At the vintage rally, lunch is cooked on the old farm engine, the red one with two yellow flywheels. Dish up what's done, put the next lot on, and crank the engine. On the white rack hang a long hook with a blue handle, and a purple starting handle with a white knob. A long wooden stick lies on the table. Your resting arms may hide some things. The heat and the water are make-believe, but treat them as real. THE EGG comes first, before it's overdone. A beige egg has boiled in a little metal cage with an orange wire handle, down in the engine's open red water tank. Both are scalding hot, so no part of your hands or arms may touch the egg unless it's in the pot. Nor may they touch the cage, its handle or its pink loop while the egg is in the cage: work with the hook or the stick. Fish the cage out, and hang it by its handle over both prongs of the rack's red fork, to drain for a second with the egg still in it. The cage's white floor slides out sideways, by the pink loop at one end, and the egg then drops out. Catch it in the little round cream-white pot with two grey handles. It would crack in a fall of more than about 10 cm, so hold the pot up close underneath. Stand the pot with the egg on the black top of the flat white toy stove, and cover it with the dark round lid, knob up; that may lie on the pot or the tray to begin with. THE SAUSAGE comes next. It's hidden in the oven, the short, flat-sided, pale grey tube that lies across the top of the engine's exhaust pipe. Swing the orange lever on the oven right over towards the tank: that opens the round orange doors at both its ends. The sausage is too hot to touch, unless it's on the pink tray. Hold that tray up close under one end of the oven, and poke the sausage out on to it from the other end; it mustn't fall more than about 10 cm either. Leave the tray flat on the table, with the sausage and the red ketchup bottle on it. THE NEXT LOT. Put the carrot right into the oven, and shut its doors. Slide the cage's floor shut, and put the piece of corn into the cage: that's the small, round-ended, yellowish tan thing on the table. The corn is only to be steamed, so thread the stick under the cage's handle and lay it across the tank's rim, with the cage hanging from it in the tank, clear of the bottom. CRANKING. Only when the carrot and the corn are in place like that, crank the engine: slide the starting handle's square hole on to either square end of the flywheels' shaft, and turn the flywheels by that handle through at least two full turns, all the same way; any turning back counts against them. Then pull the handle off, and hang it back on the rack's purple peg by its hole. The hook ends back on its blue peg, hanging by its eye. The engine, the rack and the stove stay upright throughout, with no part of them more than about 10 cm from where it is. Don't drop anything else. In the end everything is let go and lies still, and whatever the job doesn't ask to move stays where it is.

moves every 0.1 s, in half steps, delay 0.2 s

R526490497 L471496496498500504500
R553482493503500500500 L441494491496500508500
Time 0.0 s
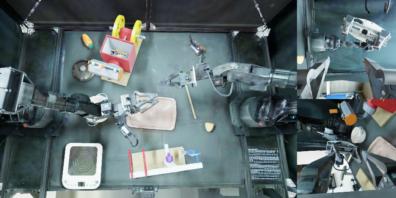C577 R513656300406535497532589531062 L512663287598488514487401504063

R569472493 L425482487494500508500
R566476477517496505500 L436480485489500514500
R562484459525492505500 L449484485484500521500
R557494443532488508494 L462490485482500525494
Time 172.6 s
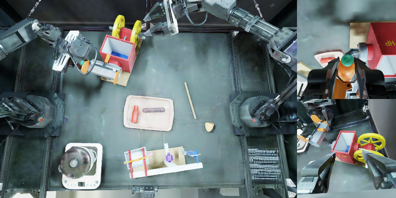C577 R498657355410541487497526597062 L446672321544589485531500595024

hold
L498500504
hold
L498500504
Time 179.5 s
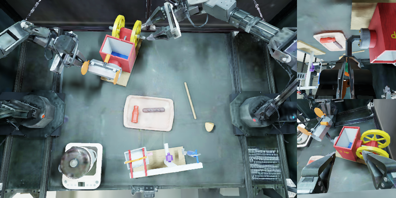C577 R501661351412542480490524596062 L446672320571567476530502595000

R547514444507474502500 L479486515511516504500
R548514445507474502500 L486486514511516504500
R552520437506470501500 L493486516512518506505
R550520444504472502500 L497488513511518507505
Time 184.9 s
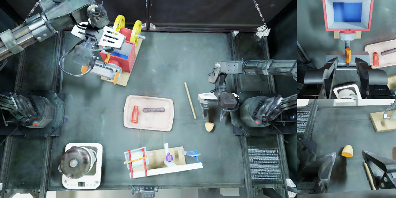C577 R572698271500557418400500500062 L465654326497600491595500470031

R500540487500518500500 L494542499
R500532490500516500500 L494540499
R499526493500514497500 L493536498
R501522494500512497500 L494532499
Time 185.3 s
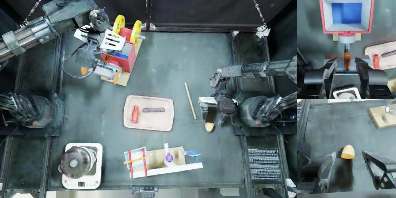C577 R573705268493557418400499508062 L466659326497600492595500470031

R500516497499508498500 L494526499
R500514497500508500500 L492518499
R499514496500508500500 L493512498
R499516496502510499500 L493510498
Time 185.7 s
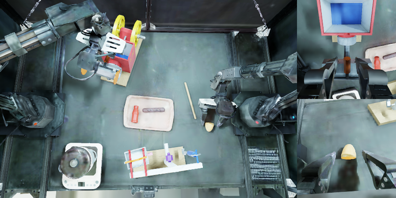C577 R573708267489557419401500513062 L466663326498600492595500470031

R502516496500508497500 L493510498
R503510497499506498500 L493510498
R502506499 L494506499
L497504500
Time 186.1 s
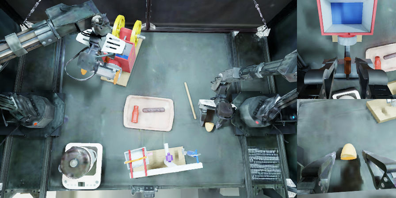C577 R573710266486557419401500517062 L466663326497600491595500470031

hold
hold
hold
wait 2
R501500502502500499460 L498498501502498499478
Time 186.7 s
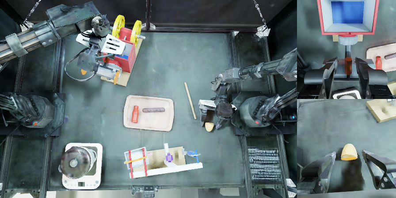C577 R573711266485557419402500518062 L465664325496600491595501470031

R502500499502500499460 L498500501500498500478
R500500500500500500460 L500498500500500500487
R502498499500500500468 L497498503
R500500500500500500468 L495498504
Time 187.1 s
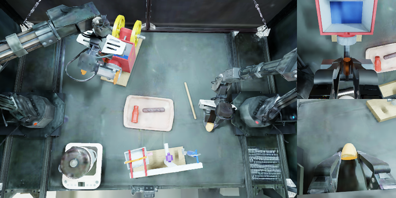C577 R573711266485557419402500518033 L466664325497600491595500470010

R500498500500500500468 L496498501
L496498501
L497498503
L497498503
L496498501
L495496504
L497498503
L495498504
L497498503
L497498503
L497482497
L496466493
L495454484
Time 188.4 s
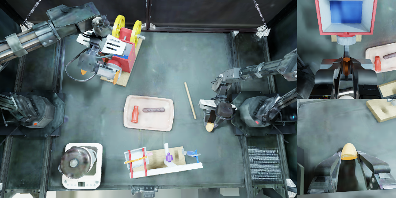C577 R573711266485557419402500518033 L466664325497600491595500469010

L495450478
L490452469
L490456462
L488466460
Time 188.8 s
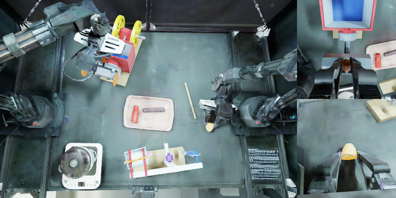C577 R573711266485557419402500518033 L465659323495599491595502470010

L490474462
L492480465
L494486477
L495492478
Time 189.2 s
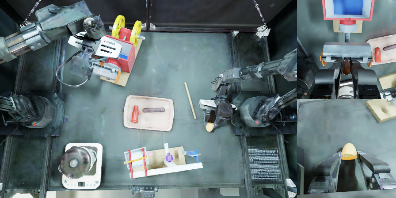C577 R573711266485557419402500518033 L463655318496600491596502471009

L495498478
L497498477
L497500477
L494498474
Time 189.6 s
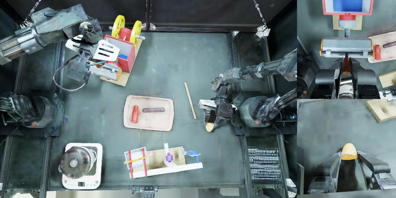C577 R573711266485557419402500518033 L462654315496600492596501471008

L494498471
L497500474
L498502476
L499502477496504501527
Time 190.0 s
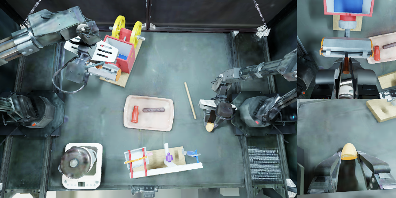C577 R573711266485557419402500518033 L461654315497600493596501472008

L499502477496504501527
L502500480497504500515
L502498496
L501496502
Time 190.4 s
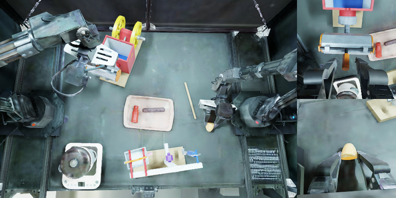C577 R573711266485557419402500518033 L461655312496600491595501470033

hold
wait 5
R500474500 L501472502
R498446501 L498448501
R474428500 L487432500503498495500
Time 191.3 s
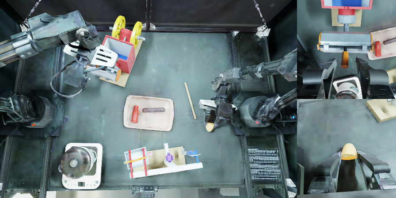C577 R573710266485557419402501518033 L461654311496600491595501470033

R453426502500496503490 L477432498505498491500
R433438500500492503490 L459446494509498485500
R426448498500492503490 L448460493510496481500
R424454495498492504490 L438472494512496480500
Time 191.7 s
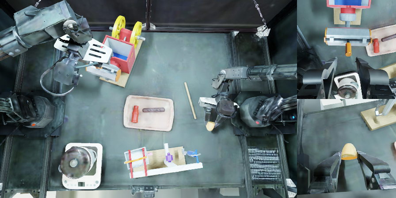C577 R568699266486557419402502518033 L458644310500600493595498470033

R444468494498496504490 L458488498508498488500
R441470494500496503490 L458490496508498488500
R428464494500496503490 L449492495510498487500
R420460490500494503490 L438488491512496483500
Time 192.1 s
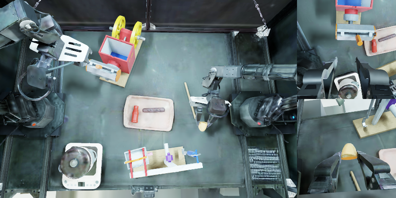C577 R558692265489556418401501514033 L449638309511599499595489472033

R440470492 L458494496508498488500
R440470492498496504490 L458496496510498490500
R430464493 L452494495511498488500
R417460490498496504490 L442490493511496486500
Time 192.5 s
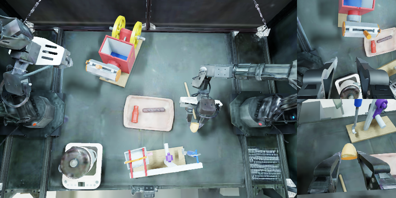C577 R548687264491556418401502512033 L440636307521598505594481473033

R438468491 L460496499508496491500
R440466492 L484504503
R429462496500496503490 L501508504
R418454494498494504490 L505510506
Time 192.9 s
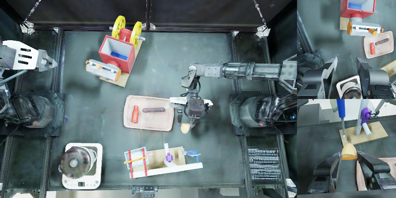C577 R538682263493556417400502510033 L431633305530595512593474474033

R439464495499496506490 L505508506
R441464497499496506490 L505510506
R431454497498496504490 L505508506
R421448498497496505490 L504506505
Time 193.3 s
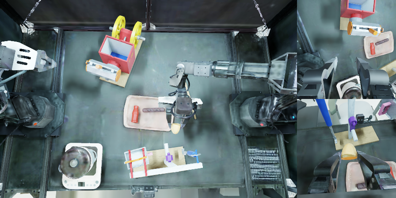C577 R527677262495555417400503507033 L431633305530595512593474474033

R442460498498496507490 L501504502
R441460494498496507490
R431454492499496506490
R422446489499496506490
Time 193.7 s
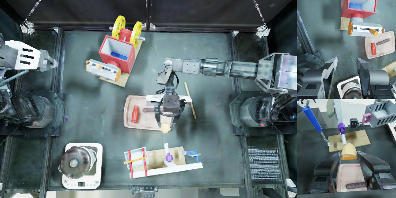C577 R517672263497554416400503505033 L431634306529595512593475474033

R443456490498496507490
R441460481498496507490
R433458475498496507490
R427454467499496508490
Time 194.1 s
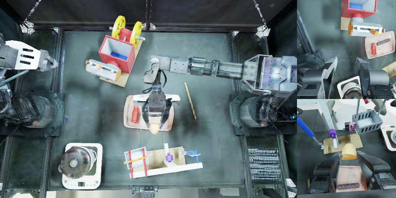C577 R507666262500554416400503503033 L431634306529595512593475474033

R445460470498496510490
R456466471498496507490
R462468469498498507490
R465470467496498508490
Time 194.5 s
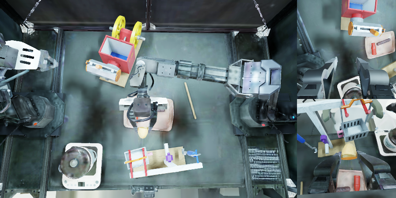C577 R497663258501554416400503500033 L431634306529595512593475474033

R469470468498496510490
R474470475499498508490
R478470479499498508490
R482472481498498507490
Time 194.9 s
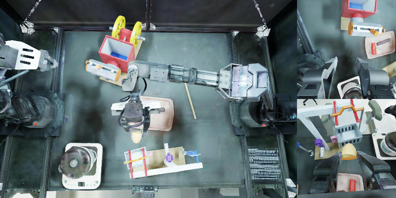C577 R492662254503554416400503499033 L431634306529595512593475474033

R480472482496500508490
R480472482496500508490
R482472481496500508490
R487474484498500507490
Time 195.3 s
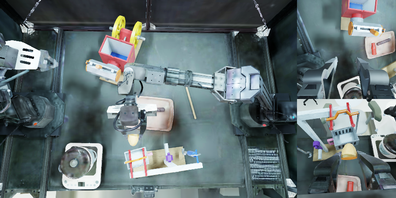C577 R490661252503554416400503498033 L431634306529595512593475474033

R491472489499500508490
R492474494499500508490
R494474492498500507490
R495476494498500507490
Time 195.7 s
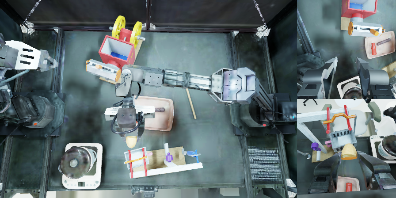C577 R489661250503554416400503498033 L431634306529595512593475474033

R495476494498500507490
R495478494498500507490
R498484494
R500490497
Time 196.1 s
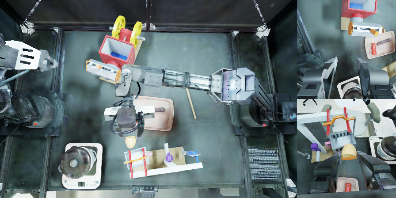C577 R488660250503553416400502498033 L431634306529595512593475474033

R500492500
R501492502
R502492499
R501492502
R501494502
hold
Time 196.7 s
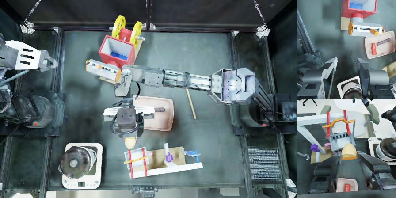C577 R488659250502553415400501498033 L431634306529595512593475474033

hold
hold
hold
hold
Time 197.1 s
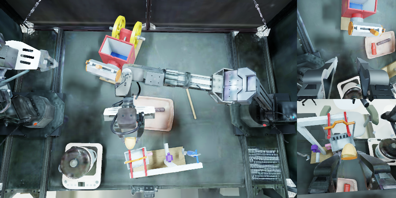C577 R488658249502553415400500498033 L431634306529595512593475474033

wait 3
R504502486
R509506472
R512506461
R513508456
